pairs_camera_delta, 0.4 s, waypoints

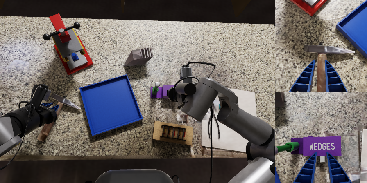R 173 9 837, -5 -7 100, 100 5 5, 24. L -357 62 808, 14 -21 97, 94 34 -7, 22. Camera 848, 6 -34 -94

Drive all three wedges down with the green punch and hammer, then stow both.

R: position x=-16 y=-6 z=-3 rotation rx=+13.1 ry=-9.2 rz=-8.8 grip=+14 | L: position x=+1 y=+0 z=+0 rotation rx=+0.4 ry=+0.2 rz=+0.4 grip=+24
